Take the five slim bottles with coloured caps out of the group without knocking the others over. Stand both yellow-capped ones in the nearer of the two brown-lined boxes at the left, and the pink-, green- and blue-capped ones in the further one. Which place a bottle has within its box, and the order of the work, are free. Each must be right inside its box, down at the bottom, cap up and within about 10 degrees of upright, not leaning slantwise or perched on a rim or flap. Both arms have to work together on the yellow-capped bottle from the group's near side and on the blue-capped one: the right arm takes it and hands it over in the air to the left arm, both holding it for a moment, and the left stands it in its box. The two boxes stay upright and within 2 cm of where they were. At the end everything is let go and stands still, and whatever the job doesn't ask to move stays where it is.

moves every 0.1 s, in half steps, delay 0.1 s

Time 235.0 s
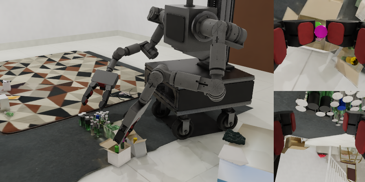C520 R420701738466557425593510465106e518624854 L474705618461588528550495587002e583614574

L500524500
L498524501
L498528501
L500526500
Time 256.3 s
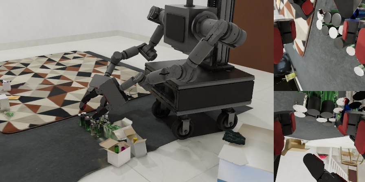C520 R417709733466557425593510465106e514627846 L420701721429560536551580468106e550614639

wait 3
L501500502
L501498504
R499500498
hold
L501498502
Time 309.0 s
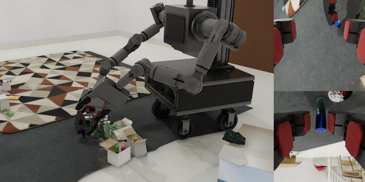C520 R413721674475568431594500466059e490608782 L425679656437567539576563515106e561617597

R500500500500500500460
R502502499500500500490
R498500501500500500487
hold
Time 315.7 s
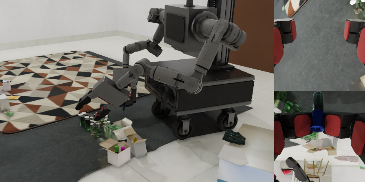C520 R475704731497573432600504500002e523623859 L425679656437567539576563515106e561617597

R499522498
R499520498
R500518500
R500518500
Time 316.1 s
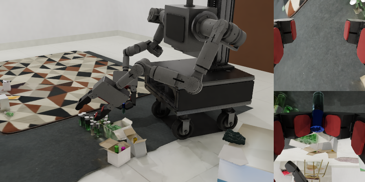C520 R475709731497573432600504500002e524623858 L425679656437567539576563515106e561617597

R499516498
R501514497499498498499
R502512499
R500510500
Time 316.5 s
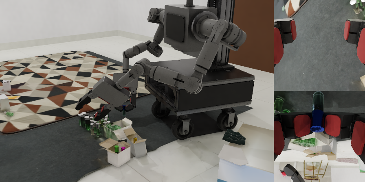C520 R476713731498573432600503501002e524624858 L425679656437567539576563515106e561617597

R500510500
R499508498
R500508500
R500508500
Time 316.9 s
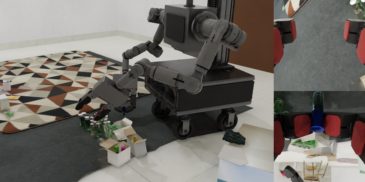C520 R475715731498573432600503501002e524624857 L425679656437567539576563515106e561617597

R500508500
R499508498
R499508498
R500508500
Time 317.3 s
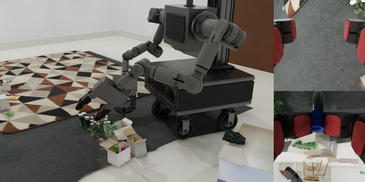C520 R475716731498573432600503501002e524624857 L425679656437567539576563515106e561617597

R500508500
R499508498
R499508498
R500504500
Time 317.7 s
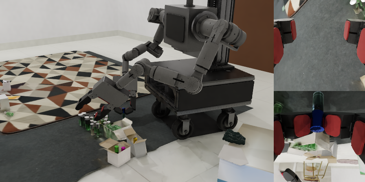C520 R475718731498573432600503501002e524625856 L425679656437567539576563515106e561617597

R500502500500500500514
R499500498500500500508
R499500498500500500507
R502500499500500500505
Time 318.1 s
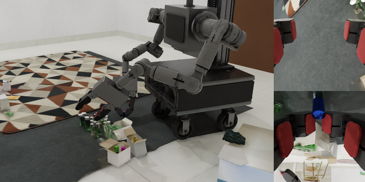C520 R475718731498573432600503500007e524625856 L425679656437567539576563515106e561617597

R503502503500500500507e507504496
R500496500500500500506
hold
hold
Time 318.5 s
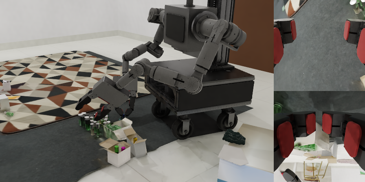C520 R475718731498573432600503500010e525625856 L425679656437567539576563515106e561617597

hold
R500500500500500500506
R500500500500500500507
R500500500500500500507
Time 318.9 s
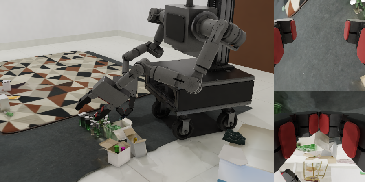C520 R475718731498573432600503500004e525625856 L425679656437567539576563515106e561617597

R500500500500500500510
R500500500500500500510
hold
hold
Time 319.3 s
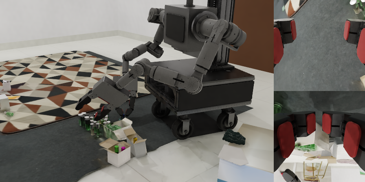C520 R475718731498573432600503500012e525625856 L425679656437567539576563515106e561617597

R500500500500500500506
R499500498500500500509
R500500500500500500510
R500500500500500500510
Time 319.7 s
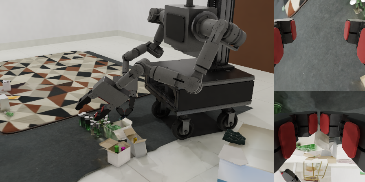C520 R476718731498573432600503501015e525625856 L425679656437567539576563515106e561617597

hold
hold
hold
hold
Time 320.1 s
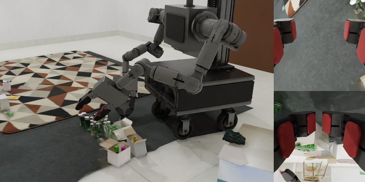C520 R476718731499573432600503501012e525625856 L425679656437567539576563515106e561617597

R500500500500500500505
R500498500500500500508
R500500500500500500510
R500500500500500500510
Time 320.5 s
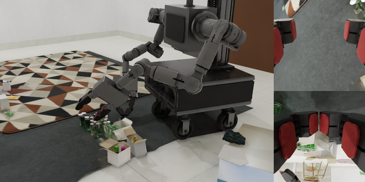C520 R476718731499573432600503501013e525625856 L425679656437567539576563515106e561617597

hold
hold
hold
hold
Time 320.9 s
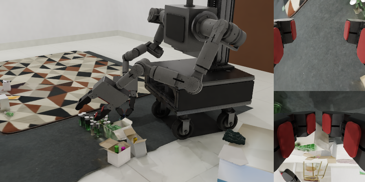C520 R476718731499573432600503501014e525625856 L425679656437567539576563515106e561617597

hold
R500500500500500500506
R500500500500500500507
R500500500500500500510
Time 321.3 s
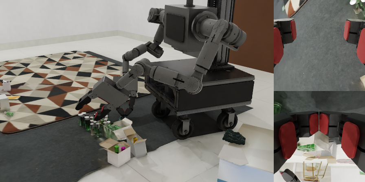C520 R476718731499573432600502501005e525625856 L425679656437567539576563515106e561617597

R500500500500500500510
R500500500500500500509
hold
hold
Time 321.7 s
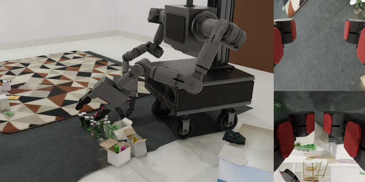C520 R476718731499573432600502501019e525625856 L425679656437567539576563515106e561617597

hold
hold
R500500500500500500505
R500500500500500500510
